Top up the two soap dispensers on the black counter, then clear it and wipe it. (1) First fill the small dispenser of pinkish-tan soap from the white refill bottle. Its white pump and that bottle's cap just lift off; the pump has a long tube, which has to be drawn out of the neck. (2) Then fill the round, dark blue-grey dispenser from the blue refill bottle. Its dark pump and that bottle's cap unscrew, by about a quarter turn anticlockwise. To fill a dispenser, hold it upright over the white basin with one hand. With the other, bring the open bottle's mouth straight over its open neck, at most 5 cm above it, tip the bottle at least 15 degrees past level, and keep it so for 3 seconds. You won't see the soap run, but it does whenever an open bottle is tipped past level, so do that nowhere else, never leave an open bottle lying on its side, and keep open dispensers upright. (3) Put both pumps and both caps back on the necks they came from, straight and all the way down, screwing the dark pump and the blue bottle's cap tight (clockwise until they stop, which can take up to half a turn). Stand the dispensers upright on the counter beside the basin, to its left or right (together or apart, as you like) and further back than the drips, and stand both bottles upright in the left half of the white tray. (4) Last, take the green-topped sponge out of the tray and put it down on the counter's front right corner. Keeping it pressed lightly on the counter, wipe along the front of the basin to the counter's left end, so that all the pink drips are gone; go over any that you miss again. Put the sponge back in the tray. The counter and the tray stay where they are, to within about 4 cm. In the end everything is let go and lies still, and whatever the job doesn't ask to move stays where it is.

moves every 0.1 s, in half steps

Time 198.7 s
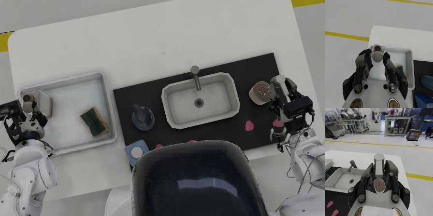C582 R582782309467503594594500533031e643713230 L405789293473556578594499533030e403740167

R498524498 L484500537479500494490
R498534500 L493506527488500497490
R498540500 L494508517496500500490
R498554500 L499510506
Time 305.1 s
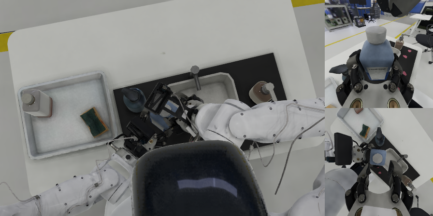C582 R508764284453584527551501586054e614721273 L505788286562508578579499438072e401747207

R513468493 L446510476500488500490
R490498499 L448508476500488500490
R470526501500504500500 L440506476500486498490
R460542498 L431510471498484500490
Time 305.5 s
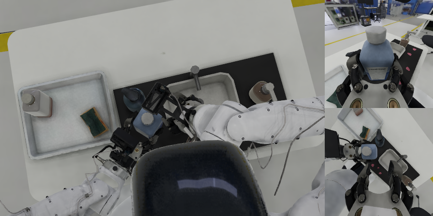C582 R505765285453584529553500585054e612721274 L493790281554508584584499446072e397743200

R470532495 L452508479500490500490
R466536496498504498500 L451508485500490500490
R454544501500506498500 L439508488500486500490
R446554496498504500500 L427514484500484500490
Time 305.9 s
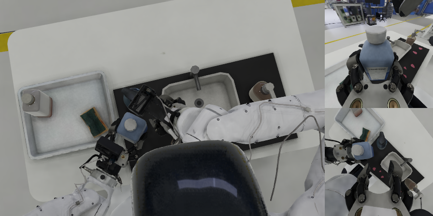C582 R497772285455584530556500583054e603725278 L481791278546508588589499454072e394739195

R464540496 L451508489500490500490
R464540496498502498500 L448512497500488502490
R454546501500504498500 L436512501502486500490
R446554498498504500500e442548498 L426518500500484502490
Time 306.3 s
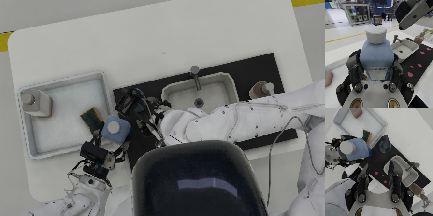C582 R488781285456584532558500582054e593731280 L469794277537508592593498462072e392736192

R462540496e461544492 L448512501500490502490
R462542494496504500500 L450510501500490500490
R454546499 L435512503500486500490e498492480
R448554499500504498500 L423518502500484502490e498490478
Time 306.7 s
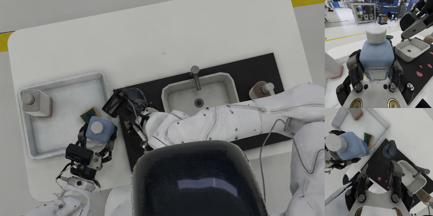C582 R480789285457584532560500580054e584738278 L457796278529509595596498471072e391734189

R464540498e460540482 L446512500502488500490
R462538496498504500512e460546476 L448512501500488500490
R452548495496508500512 L435514503500486500490
R444552496498508500507 L425516502502486502490
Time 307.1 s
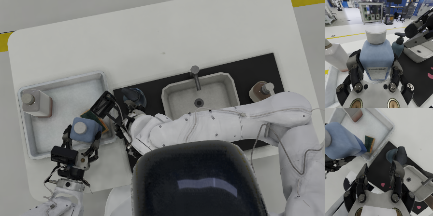C582 R471798285458584534563500578064e575746274 L445799278520508598598498480072e390733187

R462538496 L446510500502490502490
R464540496498506500511e459536468 L445510502500490500490
R454546499500510498511e446542458 L435512503500486500490
R447554490496512498507 L423516502500484502490
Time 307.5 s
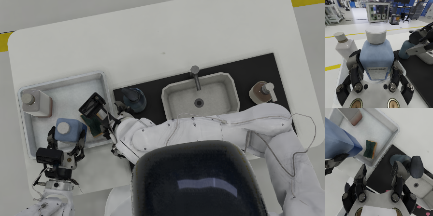C582 R462806286461584536567499574074e565752268 L433802278511509599599498489072e390732186

R461538492496508500500 L448510501500490500490
R462538498498510500507 L445510502502490502490
R454544501500512500507e443528450 L435512503502486502490
R446550494500512500505e434528439 L427518502500484502490
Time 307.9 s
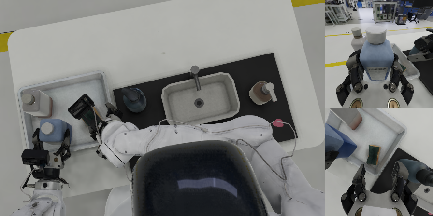C582 R453814286463584539572499569081e555756261 L420805278502509600600499498072e390732186

R463540490496510500500 L453512503500490500490
R468532495496508498500 L466518502502492500490
R470528501498508500500 L472526503502494498490
R470526495498506500500e460508460 L472530501500494500490
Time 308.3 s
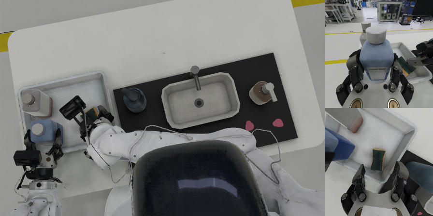C582 R446820286466585541576499565082e546758254 L413810278496509600600498504072e391734185

R478524496498506500500e466508462 L476522503
R487516493 L485510504
R496508498 L494508503
L498510504
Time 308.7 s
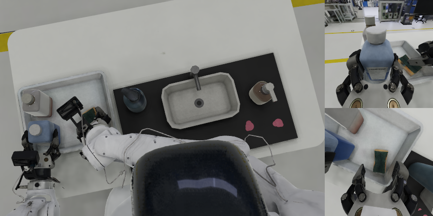C582 R444823285467585541577500563082e542758250 L410813278495509599600499505072e393736186

L500512504502498500490
L500512504
Re497508486 L500514504
Re496508483 L500510502
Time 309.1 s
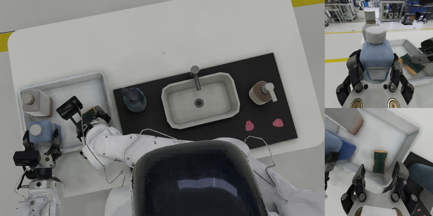C582 R444823286467585541577500563082e542759249 L410816278494509599600499506072e394739186

R499502494 L502508502
L502504502500500500530
L502500502500500500530
L500500502500500500525
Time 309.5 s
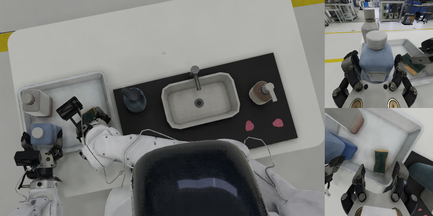C582 R444823285467585541577500563082e542759248 L410816278494508599600499506097e395740186

L500502502500500500507
hold
hold
hold
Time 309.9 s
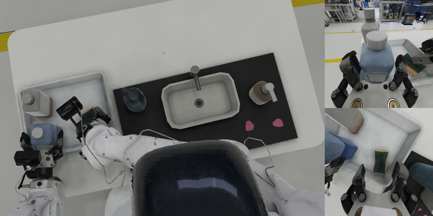C582 R444823285467585541577500563082e541759248 L410816279494508599600499506100e395739186

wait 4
R496520504500498500500 L501490470
R489540507 L502482442
R495536506 L499490450
R498528502500500498500 L498476458498498500500
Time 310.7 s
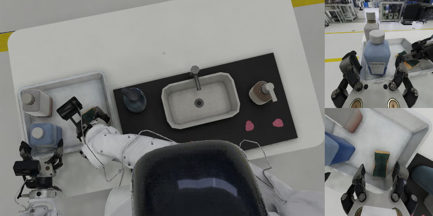C582 R443829286466585540577500564082e539759246 L411813271494508599600499506100e393736183

R496526504 L495454455500496500500
R496524502 L494458459
R500520502500500500488 L490452477500494500500
R500518500500498502488 L485436488502490502500
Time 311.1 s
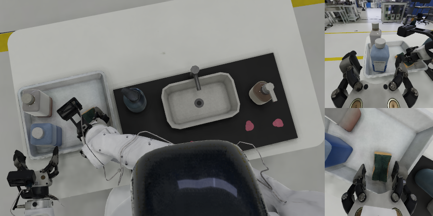C582 R442833287466585541576499565075e537758244 L409804265490508599599499510100e389727181

R500518500500500500492 L485430494502492502500
R500516500 L486432495500492500500
R498512500 L486432495500492500500e482444498
R500506500498500502460 L494458497e492466495
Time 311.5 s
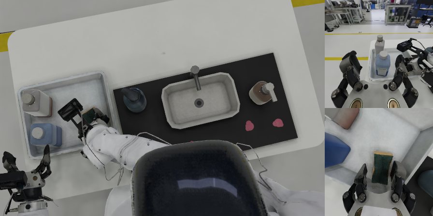C582 R442836287466585540576499565065e535758243 L406791264484507599599499516100e385717181

R502502500500500502460 L498488498
R500500500500500500460
R500500500500500500460
R500500502500500500460
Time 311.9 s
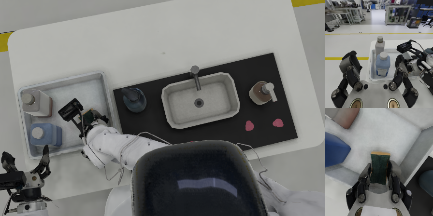C582 R442836286466585540576500565046e536758243 L406790264484507598599499516100e385716181

R500500502500500500460
R500478502
R502456502
R498434498
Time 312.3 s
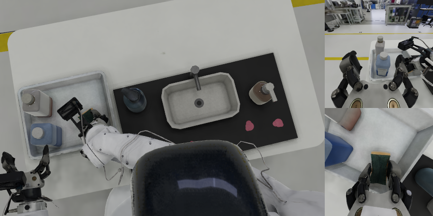C582 R442831286467586539576500565046e538759245 L406790264484507598599499516100e385716181

R499428490502502500490
R497446492
R498448482502504502490
R507444473502508500490
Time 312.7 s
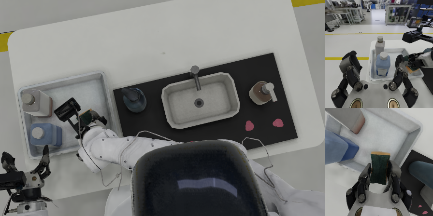C582 R443820283469586541579499562046e540759248 L406790264484507598599499516100e385716181

R502432466502506502490
R498456480
R504460482502502500490e503508488
R515450471500508500490e503510486
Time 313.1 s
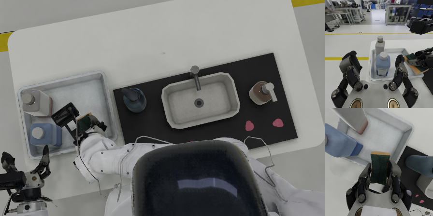C582 R445809278470585543581498559046e542759249 L406790264484507598599500516100e385716181

R508440459498508504490
R531454471500506502490 Le503504488
R556472482e541532478 Le503504486
R549488489498504500490
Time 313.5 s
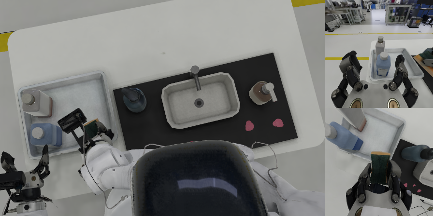C582 R452801273472585544583499555046e547763245 L406790264484507598599500516100e386716179

R551500495
R562504503500502502490e541552396
R576512506e549556380
R554522482488508501490
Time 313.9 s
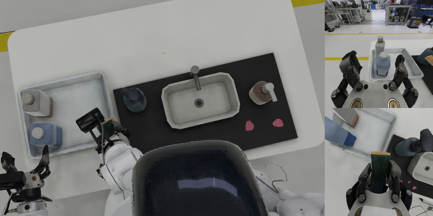C582 R464802274472585545584499555046e555771232 L406790264484507598599500516100e386716179

R552512499
R560506502e554514486
R576512506500504500490
R550508503
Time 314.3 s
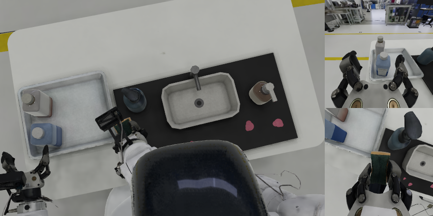C582 R476804274473585545585499553046e565773228 L406790264484507598599500516100e386716179

R550506503
R562504505
R576510508
R550506505500502500490e534504459 Le503504488
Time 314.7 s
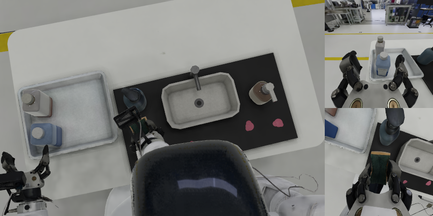C582 R487805275473585545585499553046e576774225 L406790264484507598599500516100e386716179

R550506505e530502449 Le505504486
R560508500498504502490
R576512504
R552506503
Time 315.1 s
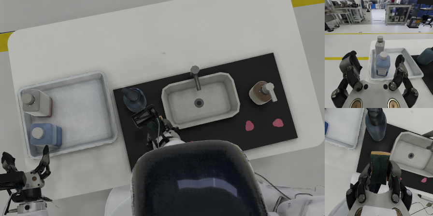C582 R499806276473585545586500551046e585774218 L406790264484507598599499516100e386716178

R552506503e539492472
R562506505500502500490e550488467
R578512506
R552506505
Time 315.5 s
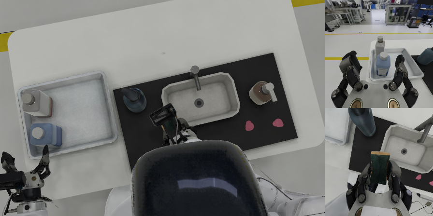C582 R510808277474585545586500551046e594772214 L406790264484507598599500516100e386716177

R552506505502502500490
R562506505
R578512506500504498490
R554506504
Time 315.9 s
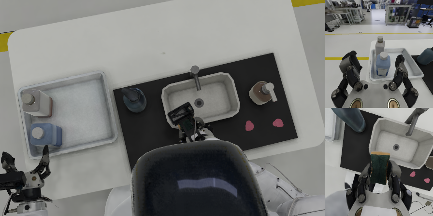C582 R523809278474585546587500549046e606766210 L406790264484507598599500516100e386716177

R552506503
R562506505
R578510508500502498490 Le505504488
R554506504 Le505504488
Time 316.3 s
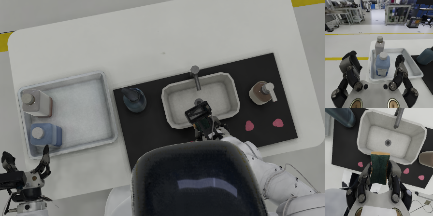C582 R534811279475585546587500549046e616759207 L406790264484507598599500516100e387716176

R554506504
R562508505500502500490
R580510508
R554506504
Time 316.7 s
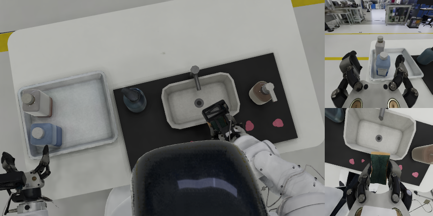C582 R546812280475585546588500548046e625751204 L406790264484507598599499516100e387717176

R554506504500502498490
R562508503
R578510506500504498490
R556510502
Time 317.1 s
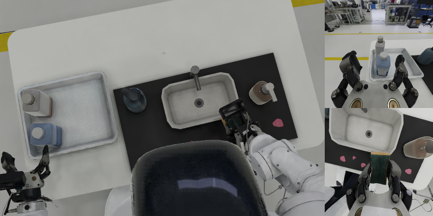C582 R558813281476585547589500546046e631742202 L406790264484507598599500516100e387716176

R554508502
R564508503
R580512506500502498490
R556510502
